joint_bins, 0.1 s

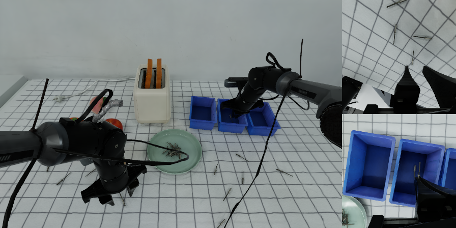R joints 7 130 -106 -1 49 8, 528 -223 51, 34 2 -94, 6 -100 0, 2. L joints -33 94 -51 0 52 -65, 223 153 48, -3 2 -100, 51 -86 -3, 38. Camera 18 37 513, 74 -2 -67, -2 -100 2

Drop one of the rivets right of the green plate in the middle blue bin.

128 127 129 129 129 128 51 132 132 127 128 125 131 56
